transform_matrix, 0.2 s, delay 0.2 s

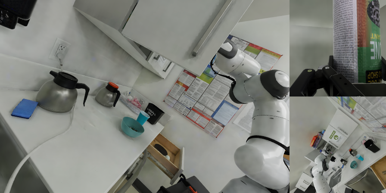R 690 412 614, 64 64 -42, -71 71 0, 66. Camera 73 659 381, 70 -70 -15, -54 -65 53
matrix: -0.297 -0.708 0.641 0.690 -0.292 0.706 0.645 0.412 -0.909 0.004 -0.417 0.614; gripper: 0.066

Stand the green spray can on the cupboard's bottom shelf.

matrix: -0.264 -0.701 0.662 0.695 -0.277 0.713 0.645 0.410 -0.924 -0.013 -0.383 0.606; gripper: 0.026
